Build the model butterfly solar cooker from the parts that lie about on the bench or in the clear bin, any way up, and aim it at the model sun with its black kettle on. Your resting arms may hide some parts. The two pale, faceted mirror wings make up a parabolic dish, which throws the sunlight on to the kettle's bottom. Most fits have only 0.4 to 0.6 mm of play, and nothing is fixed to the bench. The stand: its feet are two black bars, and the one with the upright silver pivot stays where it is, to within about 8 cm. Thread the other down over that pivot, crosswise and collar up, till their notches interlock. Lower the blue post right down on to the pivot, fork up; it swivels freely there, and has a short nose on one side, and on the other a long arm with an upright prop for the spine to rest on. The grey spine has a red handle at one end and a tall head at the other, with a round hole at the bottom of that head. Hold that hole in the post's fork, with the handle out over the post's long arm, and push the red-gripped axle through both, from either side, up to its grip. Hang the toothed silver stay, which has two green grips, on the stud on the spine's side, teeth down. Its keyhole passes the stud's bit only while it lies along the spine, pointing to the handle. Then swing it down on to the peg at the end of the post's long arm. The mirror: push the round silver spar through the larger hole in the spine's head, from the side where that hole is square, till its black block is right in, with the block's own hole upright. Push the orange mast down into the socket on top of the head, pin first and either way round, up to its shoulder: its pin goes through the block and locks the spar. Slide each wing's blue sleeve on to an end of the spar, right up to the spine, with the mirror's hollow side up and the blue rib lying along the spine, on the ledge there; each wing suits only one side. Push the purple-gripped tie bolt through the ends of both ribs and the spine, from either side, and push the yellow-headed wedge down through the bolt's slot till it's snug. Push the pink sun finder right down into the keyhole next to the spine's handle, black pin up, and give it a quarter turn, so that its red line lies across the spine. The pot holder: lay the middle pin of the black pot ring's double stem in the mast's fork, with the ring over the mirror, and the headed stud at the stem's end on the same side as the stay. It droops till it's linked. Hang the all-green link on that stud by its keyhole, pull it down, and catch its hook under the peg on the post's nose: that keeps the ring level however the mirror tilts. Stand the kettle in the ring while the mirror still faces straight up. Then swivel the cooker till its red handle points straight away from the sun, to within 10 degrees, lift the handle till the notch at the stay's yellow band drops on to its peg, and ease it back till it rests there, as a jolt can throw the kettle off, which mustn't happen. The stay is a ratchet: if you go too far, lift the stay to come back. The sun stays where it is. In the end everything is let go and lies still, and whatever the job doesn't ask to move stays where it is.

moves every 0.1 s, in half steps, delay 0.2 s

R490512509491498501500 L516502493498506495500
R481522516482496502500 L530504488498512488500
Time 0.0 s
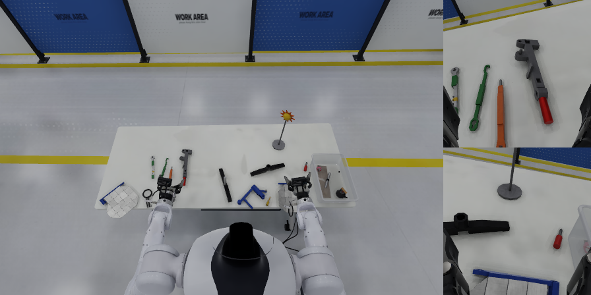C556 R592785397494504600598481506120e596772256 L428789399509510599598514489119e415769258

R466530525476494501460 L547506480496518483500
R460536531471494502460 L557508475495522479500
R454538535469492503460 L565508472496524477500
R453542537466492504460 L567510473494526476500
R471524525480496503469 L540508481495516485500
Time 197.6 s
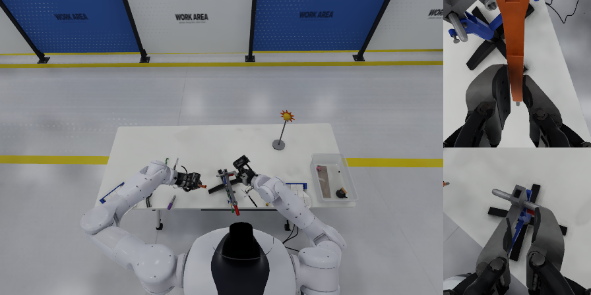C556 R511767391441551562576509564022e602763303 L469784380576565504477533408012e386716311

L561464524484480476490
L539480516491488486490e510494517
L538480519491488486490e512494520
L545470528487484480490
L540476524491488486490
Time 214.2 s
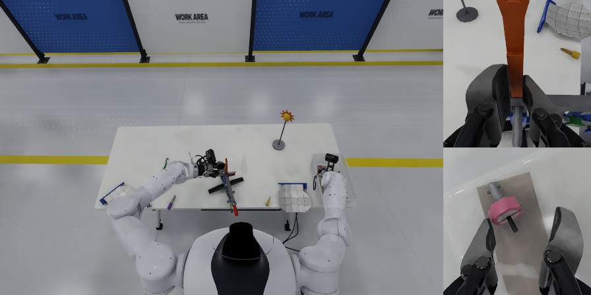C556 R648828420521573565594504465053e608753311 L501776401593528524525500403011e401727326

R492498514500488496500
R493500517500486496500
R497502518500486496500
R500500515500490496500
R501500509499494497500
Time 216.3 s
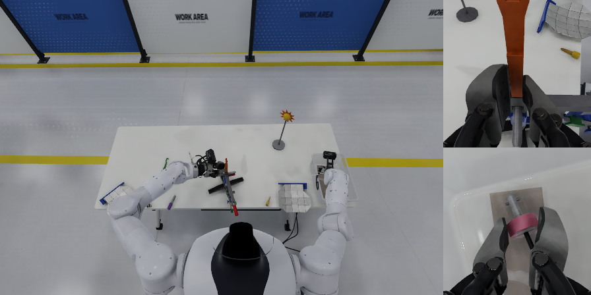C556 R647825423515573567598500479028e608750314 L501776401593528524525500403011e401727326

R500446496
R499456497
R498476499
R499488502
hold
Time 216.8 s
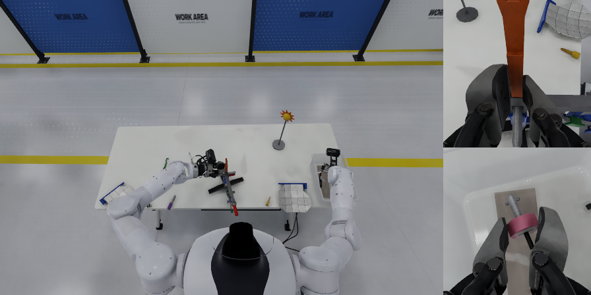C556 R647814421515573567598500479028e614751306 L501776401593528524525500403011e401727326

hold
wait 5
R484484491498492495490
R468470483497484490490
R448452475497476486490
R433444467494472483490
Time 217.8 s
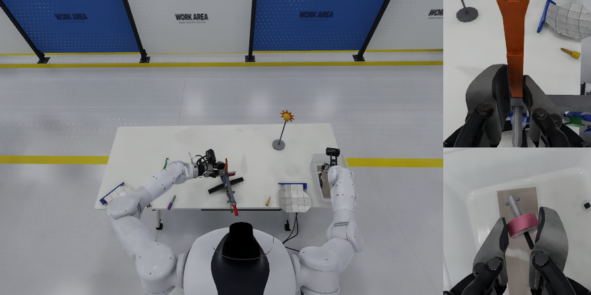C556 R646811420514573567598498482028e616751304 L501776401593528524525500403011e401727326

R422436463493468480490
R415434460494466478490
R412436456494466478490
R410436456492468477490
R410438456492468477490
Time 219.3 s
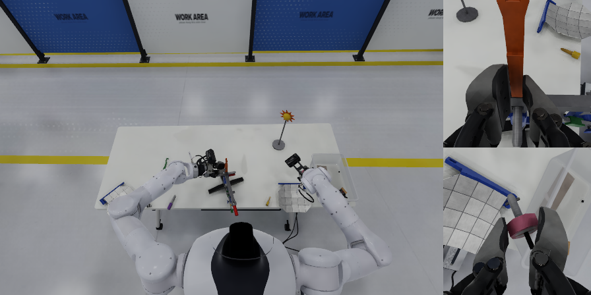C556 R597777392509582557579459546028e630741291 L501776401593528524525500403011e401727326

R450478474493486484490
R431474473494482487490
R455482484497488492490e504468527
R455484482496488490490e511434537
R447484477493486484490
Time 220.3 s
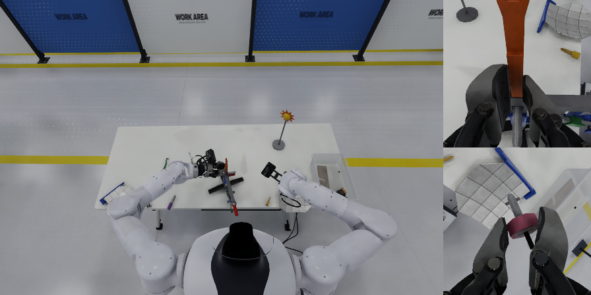C556 R572769380512586550558453566028e629719308 L501776401593528524525500403011e401727326

R461492484496490488490
R462494487496490488490e462438541
R446500479493486486490e445432551
R435496480494482483490
R463498490496490488490
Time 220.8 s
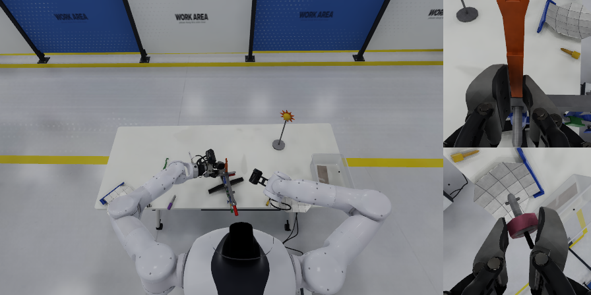C556 R558768373516588545546453576028e621703321 L501776401593528524525500403011e401727326

R461502489496492490490e448460533
R446506483493490486490e428452540
R433504484493484484490
R460502493497490490490
R460508493496490490490e438468521
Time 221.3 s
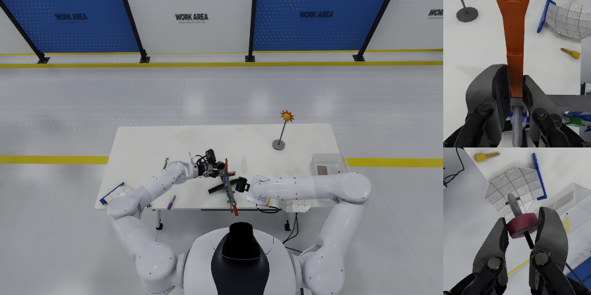C556 R544769368521589541531454583028e605692332 L501776401593528524525500403011e401727326

R445514487493488486490e415466524
R433512489495486485490
R459508495497492490490
R458514492496492490490e432482509
R446522489493488486490e411480508
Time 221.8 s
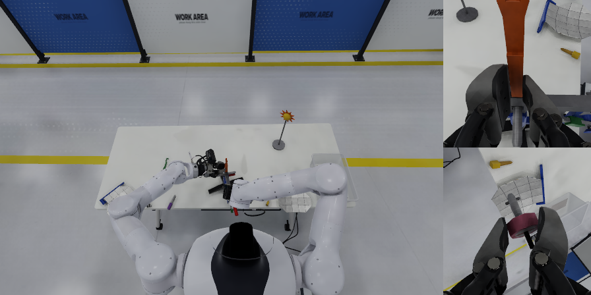C556 R531772364526588539518456588028e586687338 L501776401593528524525500403011e401727326

R438522493495484485490
R461514500497492490490
R467514496495494491490
R467516496495494491490e437482490
R464518494497492492490e432474486
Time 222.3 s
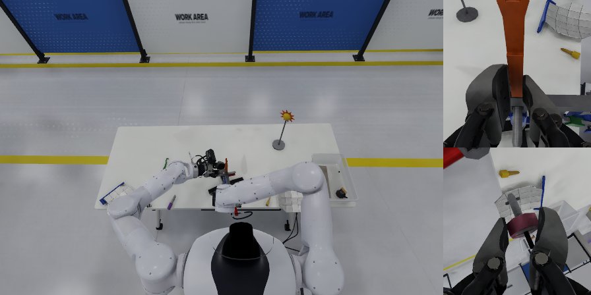C556 R519777361531588536505460592028e568686340 L501776401593528524525500403011e401727326

R476506507501494492490
R481506505500496496490
R486506503e465480486
R489508500499498497490e460472482
R492500510502496494490
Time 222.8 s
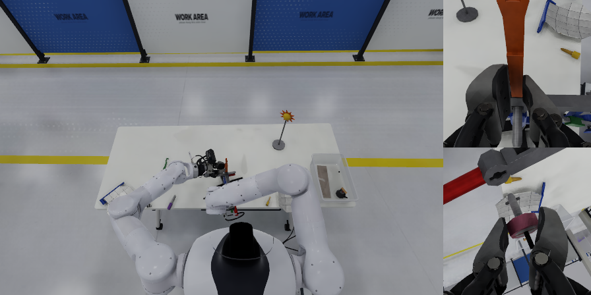C556 R512780359533588534499464593028e557684338 L501776401593528524525500403011e401727326

R489502506
R487504501500498496490
R489506500e469490486
R493504502e477486487
R500496511
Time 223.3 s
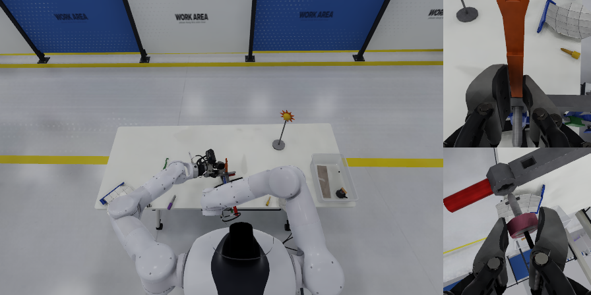C556 R509782358535587534496465594028e550682336 L501776401593528524525500403011e401727326

R501496509
R500498504
R500498504
hold
hold
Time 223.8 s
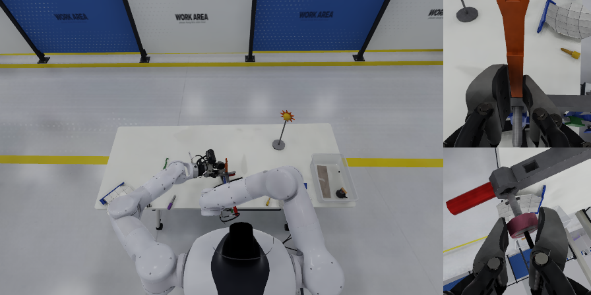C556 R509782358536587534495465594028e547680335 L501776401593528524525500403011e401727326

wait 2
R498504499501498498490
R497508497
R497512497
R499516497
R501514498e489502496
R501514498e487502495
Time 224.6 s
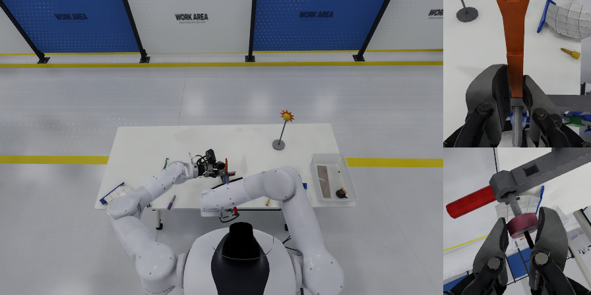C556 R508783359536586535494464593028e546681334 L501776401593528524525500403011e401727326

R501514503
R502512501
R500514500
R500516500
R500516500
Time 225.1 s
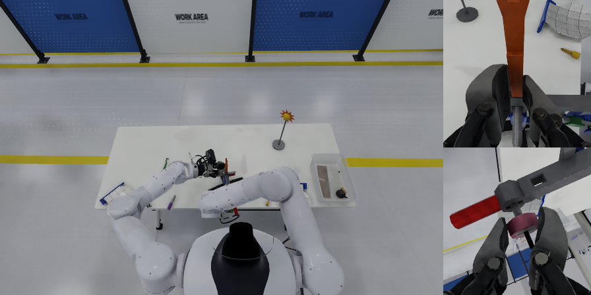C556 R509786358536586535494465593028e544682334 L501776401593528525525500403011e401727326

R500514500
R500516500
R500512500
R500500500
hold
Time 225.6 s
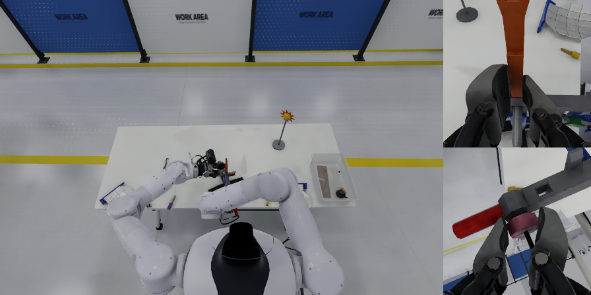C556 R509789358536586535494465593028e543683334 L501776401593528524525500403011e401727326

hold
R501498498
R501496498
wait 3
R499494497499498497490
R499490497
R498492499
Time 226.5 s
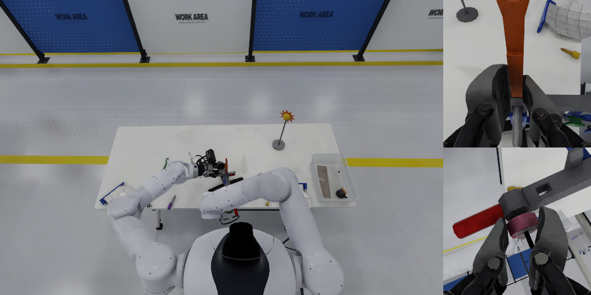C556 R509789358536586535494465593028e543683334 L501776401593528525525500403011e401727326

hold
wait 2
R501504498
R499510497
R499514497
R499516497
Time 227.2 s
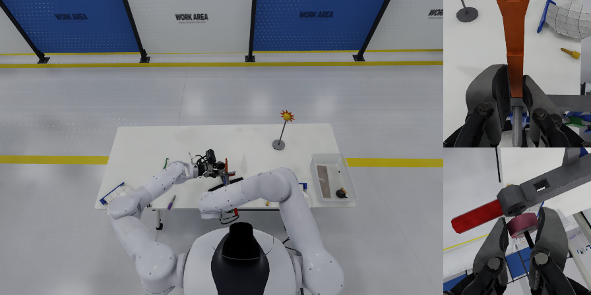C556 R508788358537586535493465593028e543683334 L501776401593528525525500403011e401727326

R501514498
R501512498
R500500500
hold
hold
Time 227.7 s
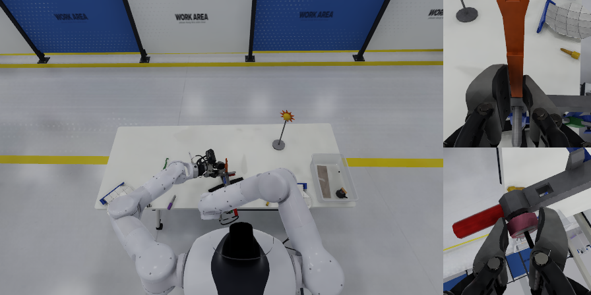C556 R508789358537586535493465593028e542684334 L501776401593528524525500403011e401727326

hold
hold
R500498500
R500496500498502499490
R500494500497502497490
R499492502
R497496501
R500498500
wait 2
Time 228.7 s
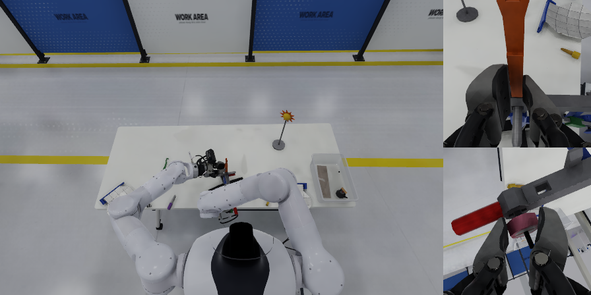C556 R508788358538586534493466594028e542684334 L501776401593528525525500403011e401727326

R500502500
R500506500498500499490
R500510500
R500514500
R500512500
R500500500
R500500500
R500500500
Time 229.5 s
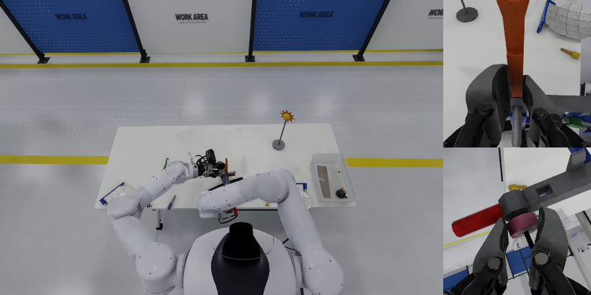C556 R508789358539586533493467594028e542685334 L501776401593528524525500403011e401727326

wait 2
R500500500500500500514
R500498500500500500515
R500496500497498501513
R501496498495498502500
R500498500491496507500
R500500500486492509500
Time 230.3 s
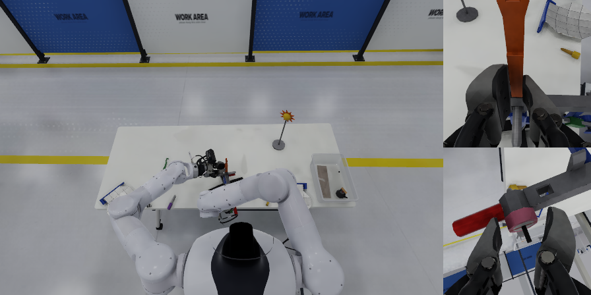C556 R508789358538587532493468594041e543684335 L501776401593528525525500403011e401727326

R502500501482490512500
R502502501479488515500
R502502501476488516500
R503502499474488516500
R501504498477490515500
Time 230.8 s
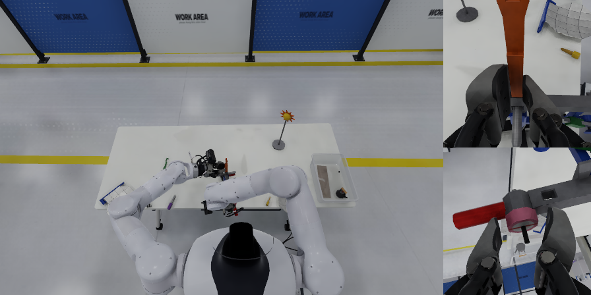C556 R508789358527594521487482598041e552683337 L501776401593528525525500403011e401727326

R501504498480492512500
R500504500487494510500
R499502502491496507500
hold
hold
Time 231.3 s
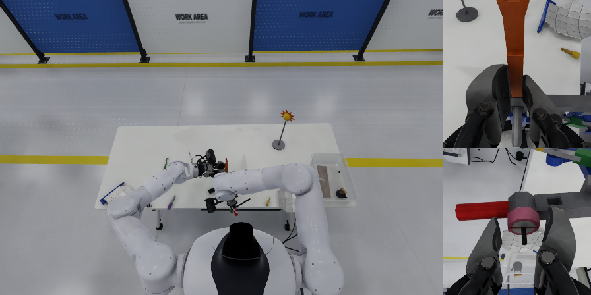C556 R509790358515599506480497598041e562684339 L501776401593528525525500403011e401727326

hold
hold
R500502500500500500460
R500500500500500500460
R500500500500500500471
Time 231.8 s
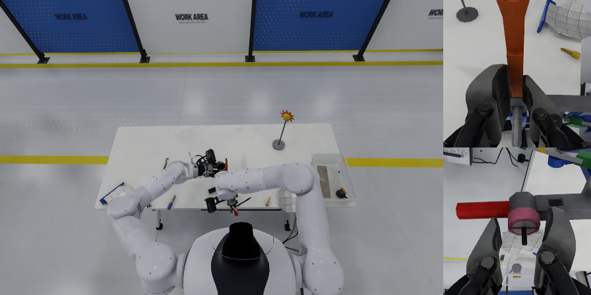C556 R509790358514599504479499598035e563685340 L501776401593528525525500403011e401727326

R500500500500500500474
R500500500500502500474
R500500500500504500474
R500500500500516500490
R502500501500528500490
R499500502500534500490
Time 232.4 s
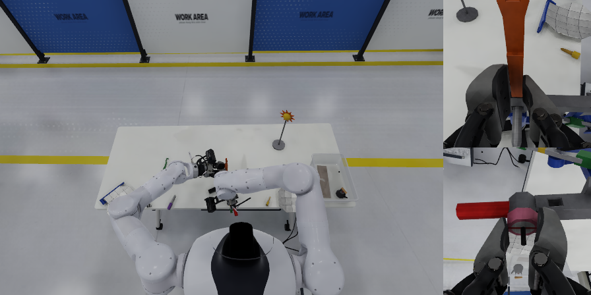C556 R509790358514599504483499598027e563685340 L501776401593528524525500403011e401727326

R500500500500534500490
R500500500500534500490
R500500500498534499490
R499500502498534499490
R499500502500534500490
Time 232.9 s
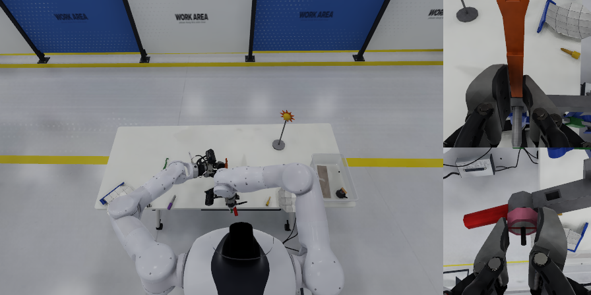C556 R509790358515599499512499599027e563687340 L501776401593528524525500403011e401727326

R500500500500534500490
R500500500500534500490
R500500500500532500490
R500500500500534500490
R502500501500534500490
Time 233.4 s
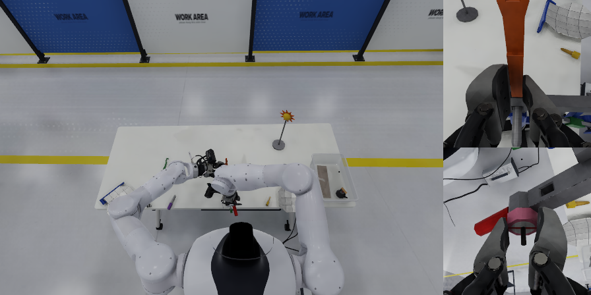C556 R508790358514599495542499591027e563688341 L501776401593528524525500403011e401727326

R502500501499534502490
R500500500499534502490
R500500500500534500490
R497500501500534500490
R497500501500534500490
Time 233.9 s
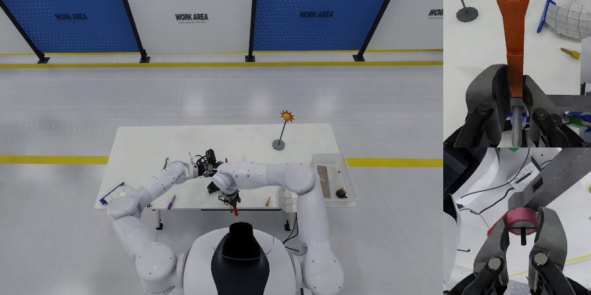C556 R508790358511599491567499574027e566690341 L501776401593528524525500403011e401727326

R500502500499534502490
R500502500499534502490
R500500500500534500490
R500500500500532500490
R500500500498532499490
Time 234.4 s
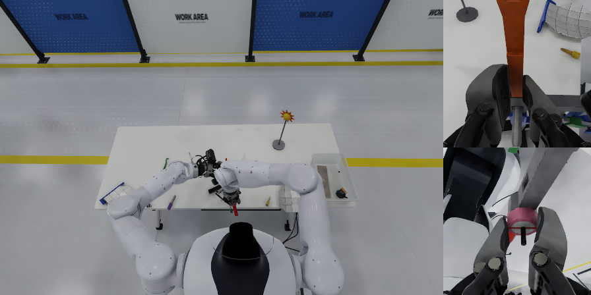C556 R508790358507599488587500550027e569693342 L501776401593528524525500403011e401727326

R500500500500534500490
R500500500499528502490
R500500500500500500490
R500500500500500500490
R498498499
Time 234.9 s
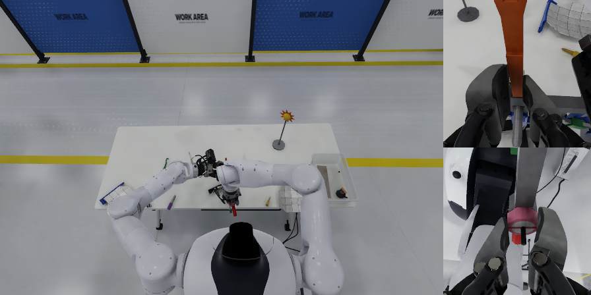C556 R507789358503599486596501529027e572696342 L500776401593528525526500403012e401727326

hold
hold
hold
R500498500500500500514 L500500500500500500514
R500498500500500500511 L500500500500500500511
R500498500500500500509 L500500500500500500508
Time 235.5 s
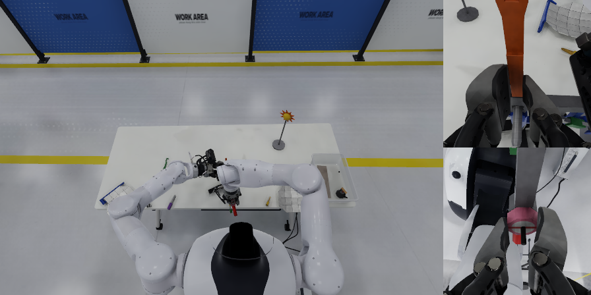C556 R507789358503599486596501528027e572696342 L500777401593528525526500403012e401727326

L501490503
L501490503
L501492503
R500490500 L489492500
R499480502 L479490498
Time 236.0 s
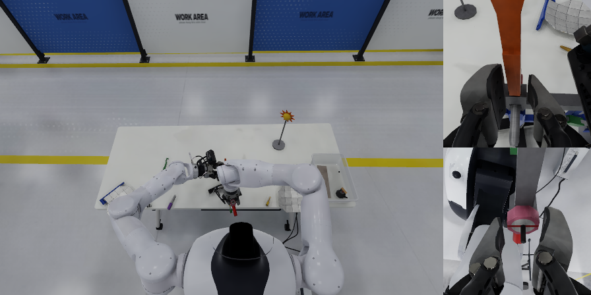C556 R507789358503599486596501528036e572695342 L500778400593529524525500403021e400727325

R499464508502500501500 L458488492501498498500
R500454511503502503500 L445488487501496496500
R499458513510504508500e518456488 L433498484501488492500
R501466513515504512500e529460488 L428508480499484487500
R506480511510502506500 L453514483498488493500
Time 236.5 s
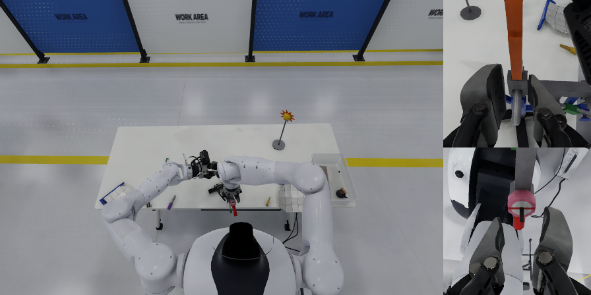C556 R507782359501599488596502527036e574692341 L492774399593526527528501404021e396725321

R505494509513504511500 L453520483500484489505
R500500511520506519500 L446522479501476481505
R501502503511504515500e536492491 L452530481496482488500
R499504497511504515500e530486488 L454530480497482486500
R509502516523508518500 L445522480502476479500
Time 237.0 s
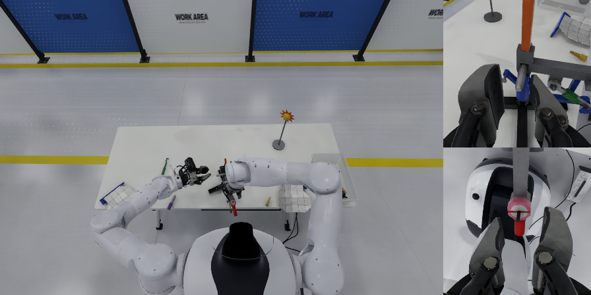C556 R507779363489599502597511523036e584689339 L479777395590514541542497409025e388727311

R509502506515504512500 L454530480499482487500
R501504498514504514500 L454530480497482486500
R499504508522506521500e543504485 L443524480500474478500
R504506500513504516500e527488487 L454530480498482488500e493518469
R509504504515504512500 L455532478498482488500e497520471
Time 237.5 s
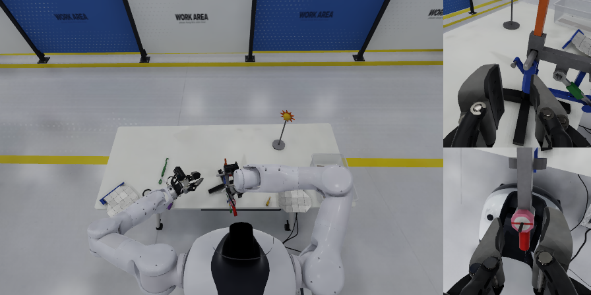C556 R507778366474595519595522520036e594690337 L468781392582499557557490418026e385730304

R506502513520508519500 L442524483502474479500
R504506501514506514500 L454530482497482486500
R501508498513504516500e522506489 L456532480496482488500
R501502509520506521500e529510486 L443526482501476481500
R511506504513506511500 L458528481499482487500
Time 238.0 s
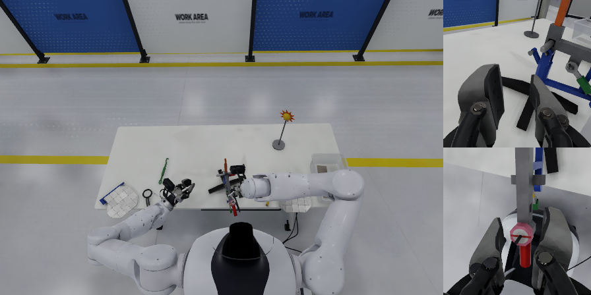C556 R508779368462586535592533519036e603693333 L456786388570488571568481429026e385734298

R506508502514504514500 L459530479499482487500
R503504510522506521500 L445526480502476479500
R506510500512506513500 L460528482499482487500
R503512497512506513500 L460528482499482487500
R501504509520508521500 L443526480502476479500
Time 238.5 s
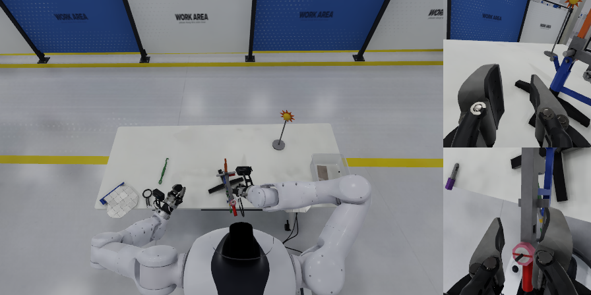C556 R509778372452572551588544521036e610697330 L443791384552477582577470443026e386739295

R506512500511504515500 L460528482499482487500e510530476
R506512500512504513500 L462528481497482486500e510530470
R504504510522508520500 L443524482500476478500
R504512500512506513500 L458526481500482485500
R505514498511506515500 L460526482499482487500
